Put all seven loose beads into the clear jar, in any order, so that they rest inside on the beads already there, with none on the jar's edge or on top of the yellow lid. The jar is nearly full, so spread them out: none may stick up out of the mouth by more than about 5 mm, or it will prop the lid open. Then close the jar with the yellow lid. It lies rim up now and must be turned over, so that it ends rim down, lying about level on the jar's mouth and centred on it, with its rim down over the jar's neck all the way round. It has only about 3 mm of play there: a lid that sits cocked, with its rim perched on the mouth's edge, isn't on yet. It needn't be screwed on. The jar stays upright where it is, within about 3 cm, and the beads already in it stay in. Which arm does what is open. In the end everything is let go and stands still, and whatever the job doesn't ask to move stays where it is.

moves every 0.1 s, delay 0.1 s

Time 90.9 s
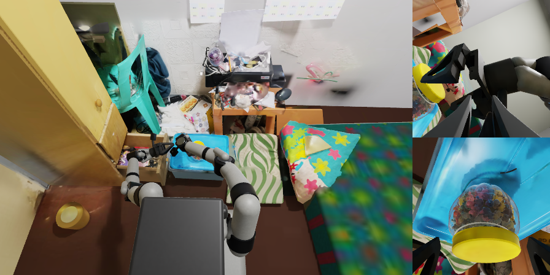C557 R476800424529595511449505586089e517715355 L449781422593474527487411457021e415746337

R507506506
R505503505
R505502506
R505502505
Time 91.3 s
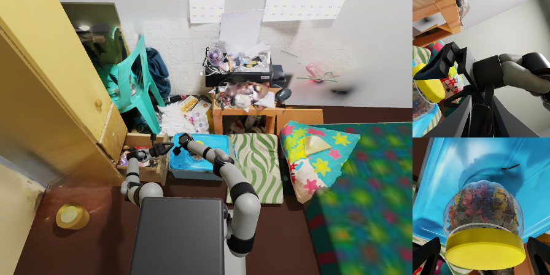C557 R479803426528595511450505586089e516716355 L449781422593474527487411457021e415746337

R505502505
R503502504
R502502503
R501501502500499500489
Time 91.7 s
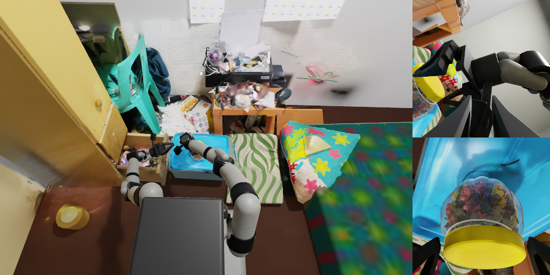C557 R480803428528595511450505586089e516716355 L449781422593474527487411457021e415746337

R500501501500499500489
R500501501501499500492
R500501501501499500493
R500501501501499500493
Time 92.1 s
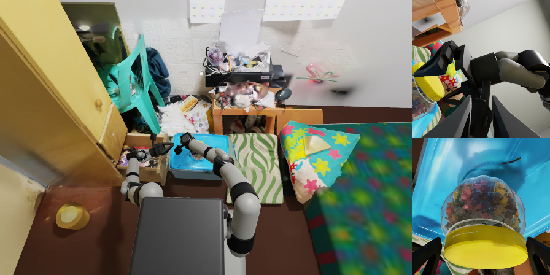C557 R481803428528595510450505586087e516716355 L449781422593474527487411457021e415746337

hold
hold
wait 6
R500498500
R500495500
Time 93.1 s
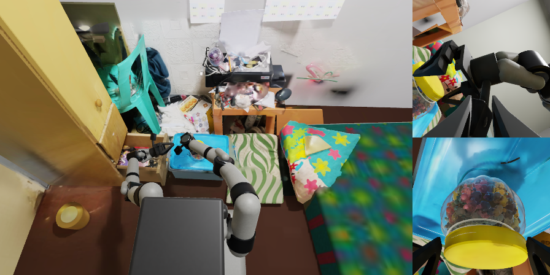C557 R481803428528595511449505586087e516716355 L449781422593474527487411457021e415746337

R501491500
R500490499
R511481499
R521475497
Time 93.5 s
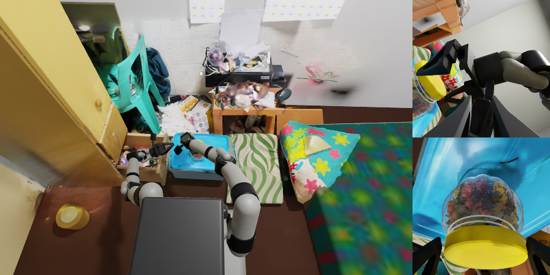C557 R480800427527596512447504585087e522714356 L449781422593474527487411457021e415746337

R549479498502501498490 L510501502501501504500
R571486497503501497490 L519502504501502509500e496498498
R581494496503502497490 L522506504502504520493e491493497
R579496497503503498490 L516513503503505530493
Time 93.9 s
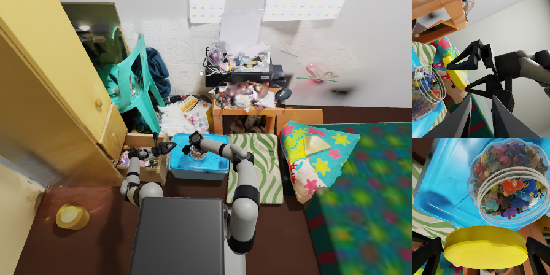C557 R497794424528595515445502584087e538708355 L454783423595483525495410457019e414746337

R565497497503502499490 L511509505505506534492
R551494498 L515509504504507536500
R533494498501500499490 L517507503503507536495
R523495498 L517505504503507536500
